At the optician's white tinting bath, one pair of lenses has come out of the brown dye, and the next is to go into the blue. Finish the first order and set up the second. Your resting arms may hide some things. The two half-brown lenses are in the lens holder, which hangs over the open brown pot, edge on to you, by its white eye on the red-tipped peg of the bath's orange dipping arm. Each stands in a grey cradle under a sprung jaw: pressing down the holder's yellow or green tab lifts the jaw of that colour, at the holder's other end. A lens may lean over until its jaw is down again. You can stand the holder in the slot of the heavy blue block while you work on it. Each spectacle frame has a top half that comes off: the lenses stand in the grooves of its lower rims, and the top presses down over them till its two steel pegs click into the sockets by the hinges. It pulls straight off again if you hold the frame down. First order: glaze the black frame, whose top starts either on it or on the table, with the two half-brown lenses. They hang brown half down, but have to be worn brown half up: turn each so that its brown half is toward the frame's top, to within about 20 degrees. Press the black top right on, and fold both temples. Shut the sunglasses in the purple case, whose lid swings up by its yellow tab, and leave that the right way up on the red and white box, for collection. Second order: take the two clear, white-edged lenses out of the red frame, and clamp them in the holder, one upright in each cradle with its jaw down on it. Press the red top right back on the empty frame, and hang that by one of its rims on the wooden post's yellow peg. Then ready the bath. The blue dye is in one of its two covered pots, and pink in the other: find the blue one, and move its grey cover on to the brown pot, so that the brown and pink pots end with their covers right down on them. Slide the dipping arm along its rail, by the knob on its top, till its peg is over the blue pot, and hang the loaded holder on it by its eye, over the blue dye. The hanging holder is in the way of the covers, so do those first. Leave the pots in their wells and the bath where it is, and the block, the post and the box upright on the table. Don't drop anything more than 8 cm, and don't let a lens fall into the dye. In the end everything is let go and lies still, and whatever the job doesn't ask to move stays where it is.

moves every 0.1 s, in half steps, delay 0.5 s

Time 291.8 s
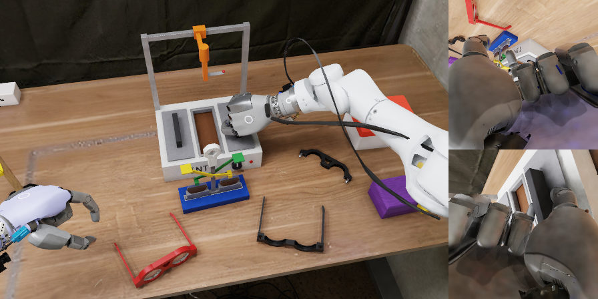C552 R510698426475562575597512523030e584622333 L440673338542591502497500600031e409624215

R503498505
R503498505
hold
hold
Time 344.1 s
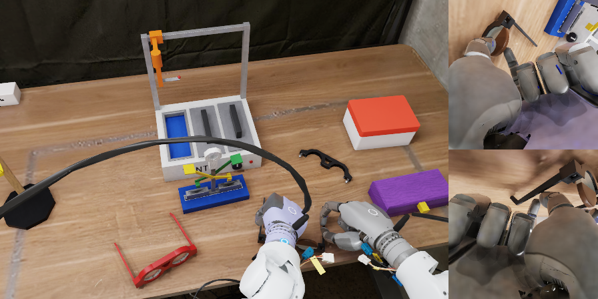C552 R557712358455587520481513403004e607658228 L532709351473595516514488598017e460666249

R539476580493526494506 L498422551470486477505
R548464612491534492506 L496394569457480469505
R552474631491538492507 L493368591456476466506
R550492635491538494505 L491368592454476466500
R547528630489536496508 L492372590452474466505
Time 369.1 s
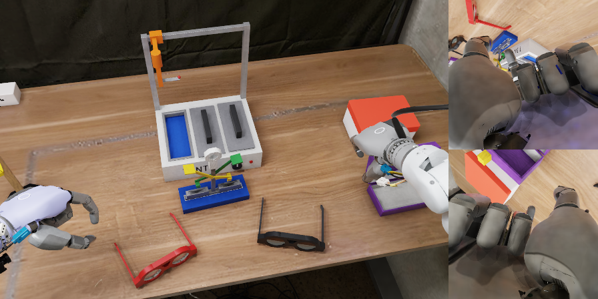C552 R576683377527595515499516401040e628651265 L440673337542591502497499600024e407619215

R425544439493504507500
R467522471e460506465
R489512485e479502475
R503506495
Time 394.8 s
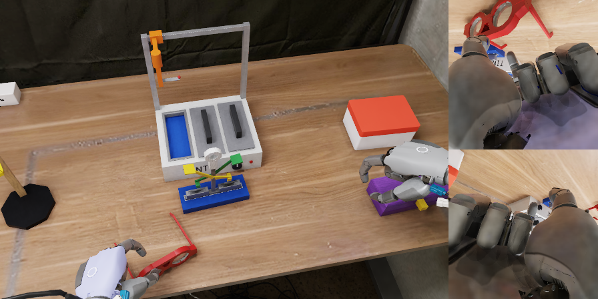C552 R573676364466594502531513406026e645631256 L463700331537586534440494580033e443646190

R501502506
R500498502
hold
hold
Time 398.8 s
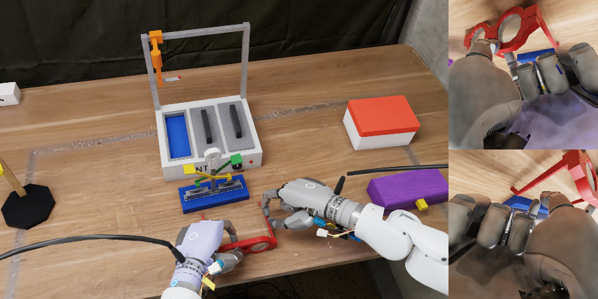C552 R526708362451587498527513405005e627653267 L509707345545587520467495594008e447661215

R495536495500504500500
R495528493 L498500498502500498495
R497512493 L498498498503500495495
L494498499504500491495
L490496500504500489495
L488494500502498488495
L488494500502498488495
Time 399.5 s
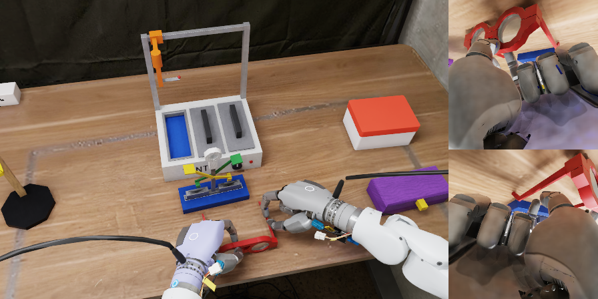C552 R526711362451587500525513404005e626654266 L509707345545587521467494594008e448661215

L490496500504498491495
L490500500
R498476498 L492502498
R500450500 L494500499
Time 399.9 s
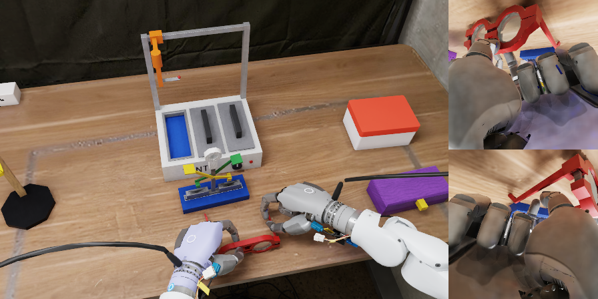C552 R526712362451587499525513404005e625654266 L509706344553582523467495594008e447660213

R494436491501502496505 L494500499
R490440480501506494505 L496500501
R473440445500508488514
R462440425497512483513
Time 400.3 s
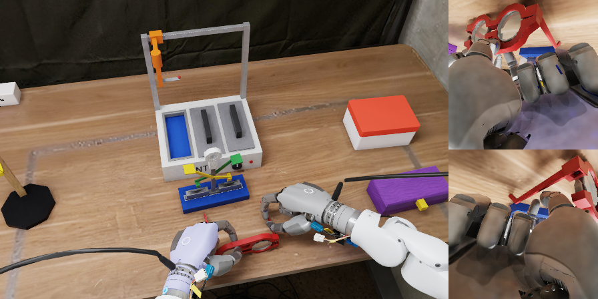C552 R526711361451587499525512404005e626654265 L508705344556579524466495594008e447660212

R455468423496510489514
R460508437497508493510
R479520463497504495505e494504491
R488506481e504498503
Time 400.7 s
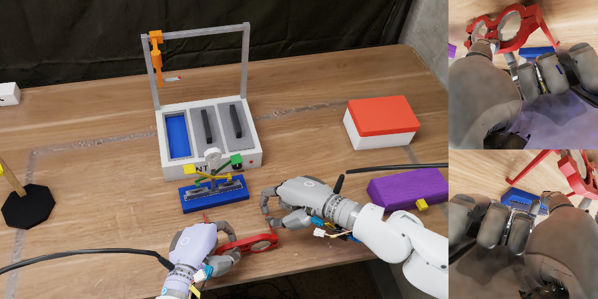C552 R525700358458591501521511403012e627653261 L508705344556579525466495594008e446660212

R498496500
R498494502
R500496502
R500496502
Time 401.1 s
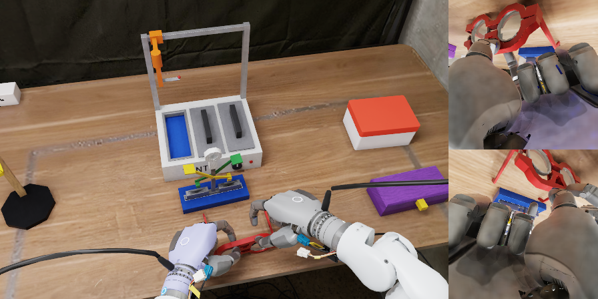C552 R519698347464593502516509402025e625655254 L508705344556579525466495594008e446660212

R500498502
hold
hold
hold
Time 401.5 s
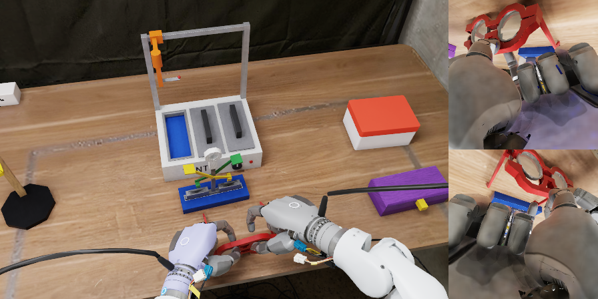C552 R518698346464593502516508402026e625655255 L508705344556579525466495594008e446660212

R498506502
R496512501
R491526502500498500500
R487536501502496502500
R490532500
R492526498
R494512499500498500473
R496504499500498500473
R498500500500500500493
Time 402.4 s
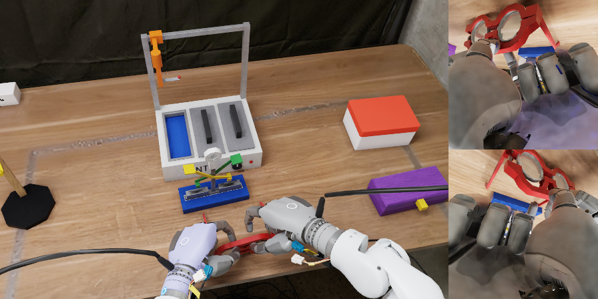C552 R517701346464593502517509402026e624655255 L508705344556579525466495594008e446660212

R498500500500500500493
R498500498500500500493
hold
hold
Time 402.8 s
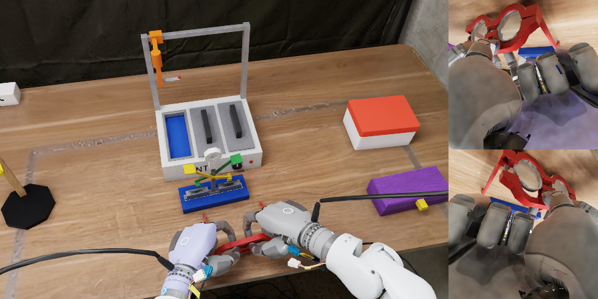C552 R516705346463593502518509402010e623656256 L508705344556579525466495594008e446660212

hold
hold
L500500498500502498522
L500500498500502498522
L500500500500500500513
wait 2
L504496499
L504498499
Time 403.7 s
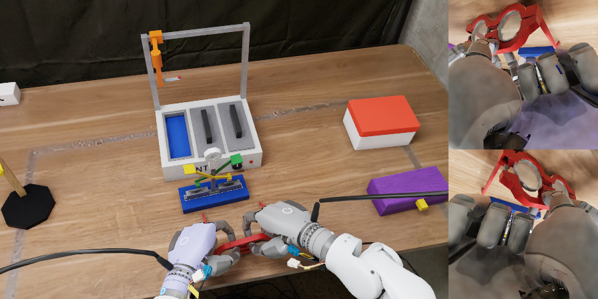C552 R515705346463593502518509402010e623656256 L508705344556579524466495594022e446660212

L487478493
L470460488
L460456506502502509494
L461464522503504515494
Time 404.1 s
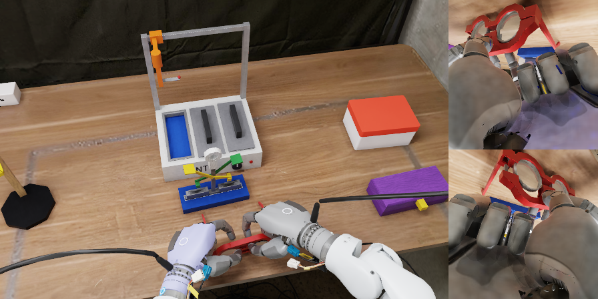C552 R515705346463593502518509402010e623656256 L507705344556579525466495594024e446659212

L452500545506510522486
L441534559507512526489
L447556548504508521500
L466552534503506515500
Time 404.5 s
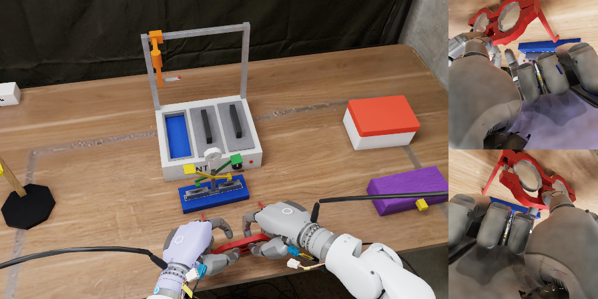C552 R515705346463593502518509402010e623656256 L504700343555580524467495594023e443658212

L487548514501504506500
L493540505
R500496502 L498524500
R500492502 L500510500
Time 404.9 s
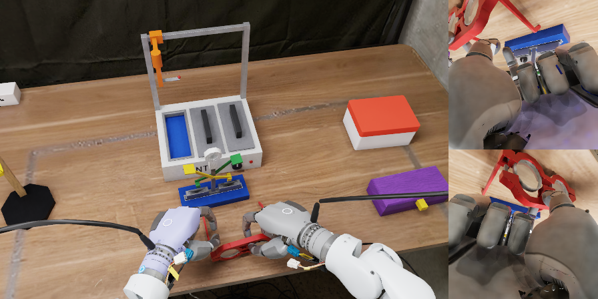C552 R515705346463593502518509402010e623656256 L496702351546586523474488596006e437657218

R502484502
R502478502
R502474502
R502476500
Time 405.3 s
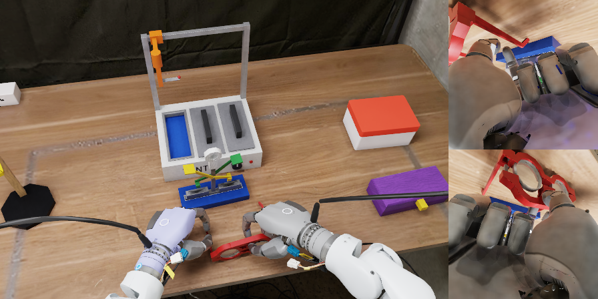C552 R515705346463593502518509402010e623656256 L493711354543587523477486596006e436657223

R506476501495502513493
R512472500488504528493
R516486503492502517493
R513500505
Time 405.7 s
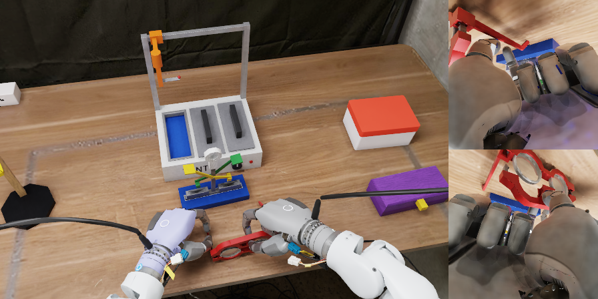C552 R515701346463593502518509402010e624655255 L493712354543587523477486596006e436658223

R504502501
hold
hold
hold
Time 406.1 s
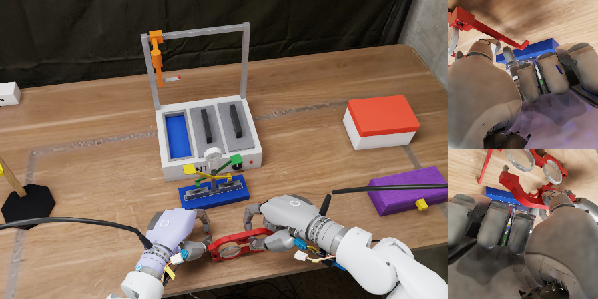C552 R516696346452588498515506401010e625654254 L493711354543587523477486596006e436658223

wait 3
R516486503500508500493
R531472506500516500493
R556446514502528500493 L500470500
R578428518502536500493 L500440500
R594436521502538500493 L497448504
R601454527500538500493 L495480503
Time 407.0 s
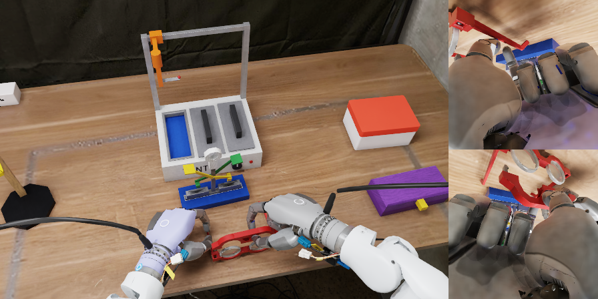C552 R517696347452588498515506401010e626654253 L493711354543587523477486596006e436658223

R623480538500540500493 L496500499
R640492545502542500493 L496500499
R659514551500544500493 L496500499
R664524554498544498493
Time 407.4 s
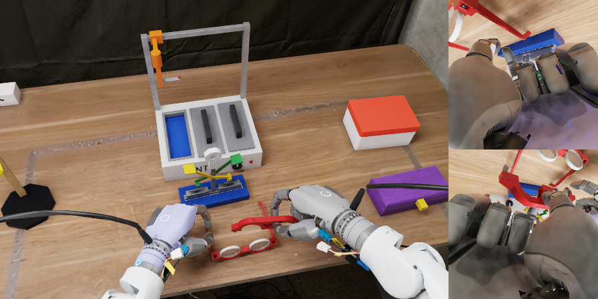C552 R532684350454588510491507401010e627651243 L494704354543587523477486596006e435657222

R660530556498542498493
R648526553500540498493
R646526553500538498493
R644524554502538500493e490516518
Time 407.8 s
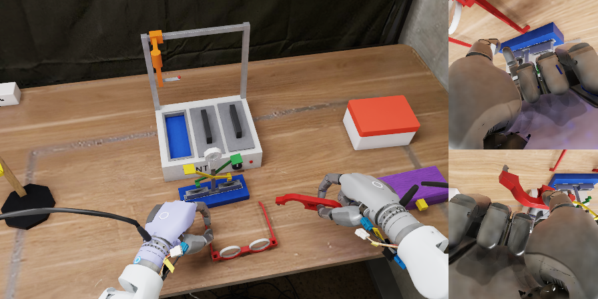C552 R554682358457588521468507406010e627648234 L494704354543587523477486596006e435657222

R640522554502538500493
R636520553502536498493
R600512541502526498493
R570506529502518500493
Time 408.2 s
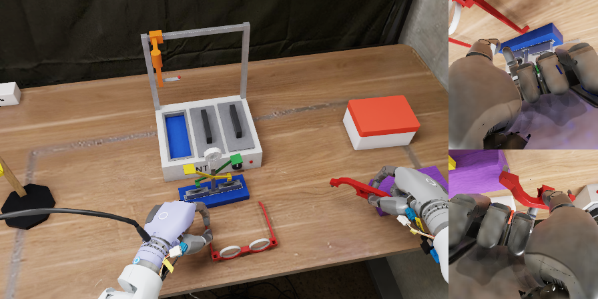C552 R585688368465589531443506418010e624649231 L493704354543587523477486596006e435657222

R532502515502510500493
R513498507
R501496504
R499498504
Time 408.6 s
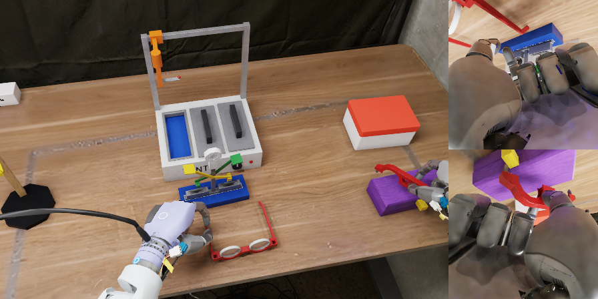C552 R613694378475589539424507436010e622653235 L493704354543587523477486596006e435657222

R499498504
hold
hold
hold
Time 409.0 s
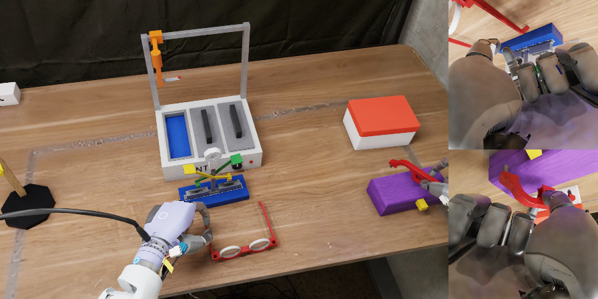C552 R617695379477588541421507439010e621654237 L493704354543587523477486596006e435657222

hold
R502506500 L504482489499498496500
R502512502500500502493 L507464477498496491500
R499524504497498504493 L516474454495492485512
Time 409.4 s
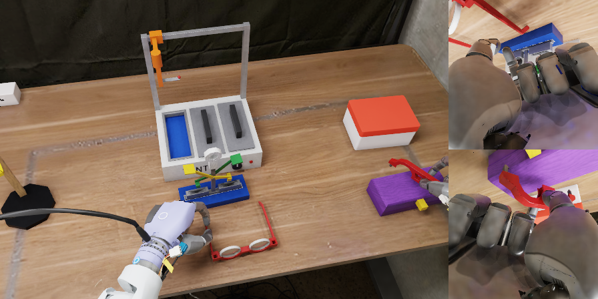C552 R617694380477588541421507439010e621654238 L493704354543587523477486596006e435656221

R497532504499498504493 L519492437492488480512
R499528504499498504493 L520524441491490482511
R498524502 L515542458493494486507
R500508502500500502522 L507532477495498493500
R500504500500500502522 L506516489
R498504498498500502514 L504502499
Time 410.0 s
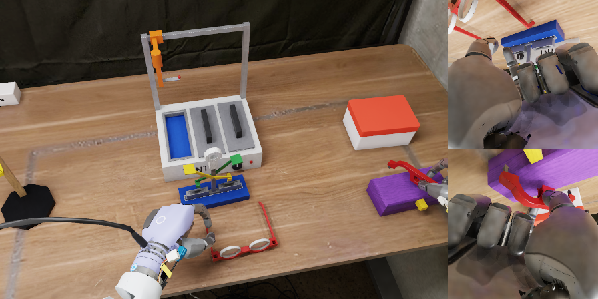C552 R618697380476588540421506439010e620655238 L495699348549584523472490595013e436655216

L504502499
L504502499
L504502499
hold
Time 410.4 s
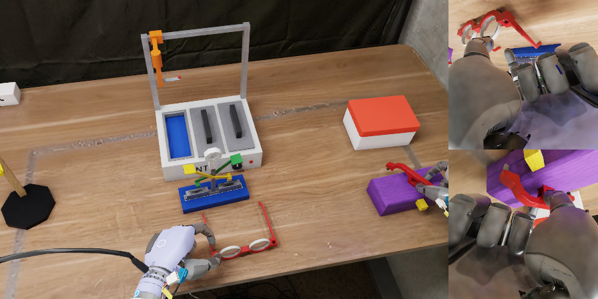C552 R618701381474588540421505439019e620655238 L497704341554581522467496594021e438655209

R498470502
R500440502
R481444504502494498500
R463470502502488500500
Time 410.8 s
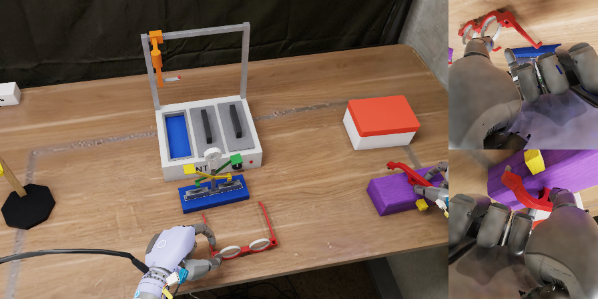C552 R618701380474588540421504439027e620655238 L497704341554581522467496594021e438655209

R414482501500478502500
R378474505499468504500
R353464510499462504494
R352460512501462504494
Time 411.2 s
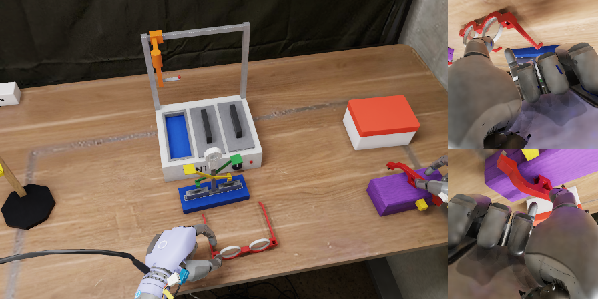C552 R616694381473588539422504438027e621654239 L497704341555581522468496595021e438655209

R348458513501462504495
R349460511499462506500e514498572
R344454515501460506500e509498586
R345454517501460504500
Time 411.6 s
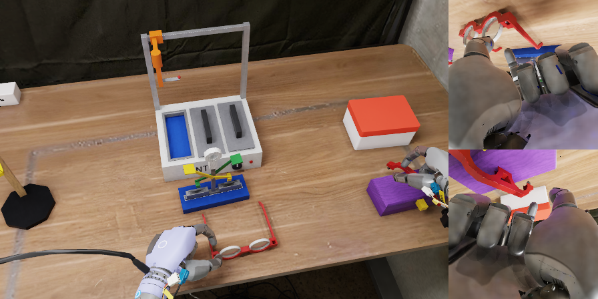C552 R598689382465588534433502426026e624653242 L497704341555581522468496595021e438655209

R334458515501454504494
R323460514501450506494
R341472510501452506495
R364484507503456505500
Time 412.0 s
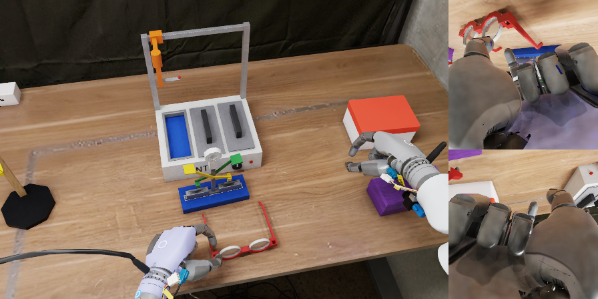C552 R568681384455586522456500410021e626653255 L497704341555581522468496595021e438655209

R386508497501456506500
R396526489499454506500
R426530493499466504500
R446522495499474504500
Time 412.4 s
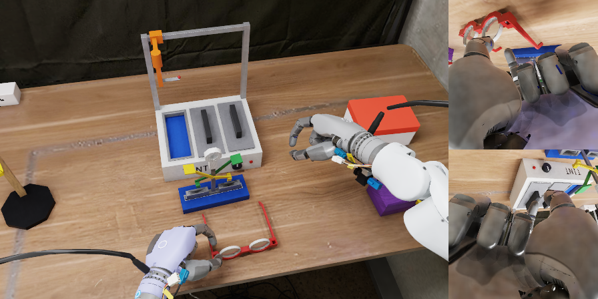C552 R531673386446584504491499400011e622654276 L497704341555581522468496595021e438655209

R472512498500486502500
R491506502
hold
hold
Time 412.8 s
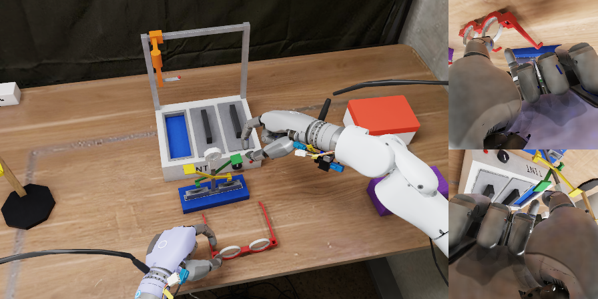C552 R512676384444582489518499402009e617653289 L497704341555581522468496595021e438655209

hold
hold
L505506503
L509512504
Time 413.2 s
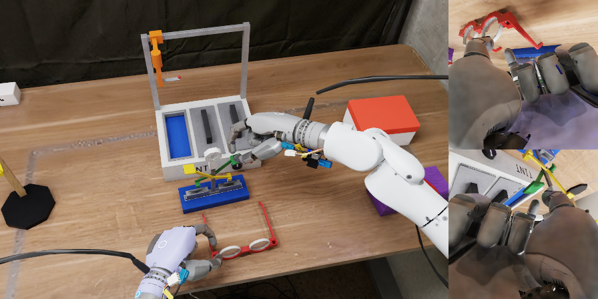C552 R507678384444581484527499404009e614653293 L497704341555581522468496595021e438655209

L517524508
L522534511
L521530508
L517520506
L507508504500500500477
L504502501500500500477
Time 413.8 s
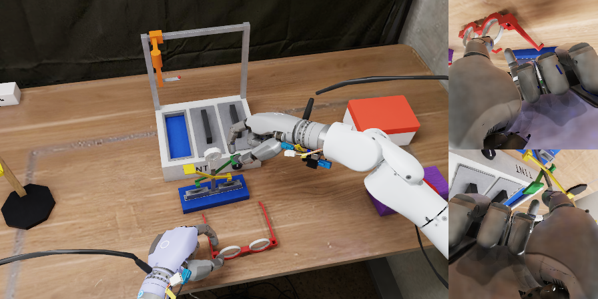C552 R507678384444581484527499404009e614653293 L499707342554581522467496594021e440656210

hold
hold
hold
hold
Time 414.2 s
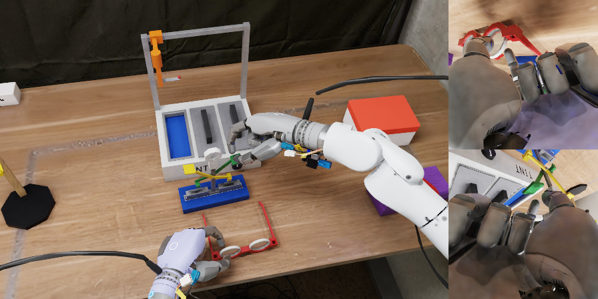C552 R507678384444581484527499404009e614653293 L502711343554581522468496595012e442658213

hold
hold
hold
L500486500
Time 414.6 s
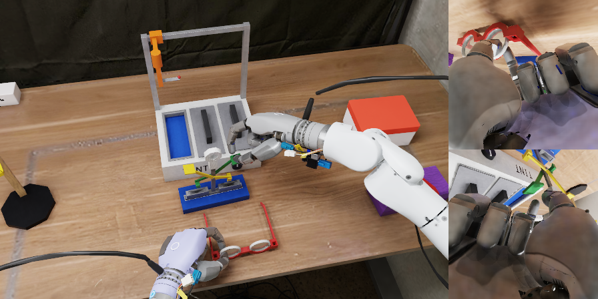C552 R507678384444581484527499404009e614653293 L502711343554581522468496594002e442658213

L500472500
L498462500
L496462499
L480466506
L463468513
L423450529504498503500
L396428540
R502514502 L378422554505498503500
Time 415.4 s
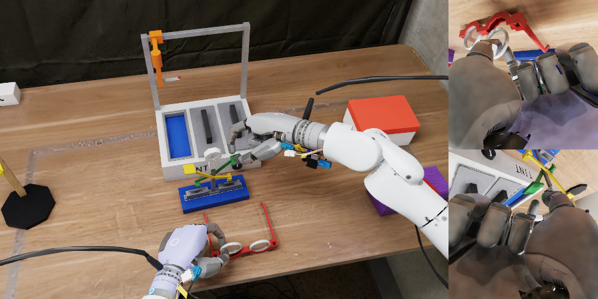C552 R507678384444581484527499404009e614653293 L502706343555581522468496595002e441657212

R503526505 L376424564505498503500
R519542506 L405456574505498503500
R533546509 L434486580507498504500
R533552507 L480530588
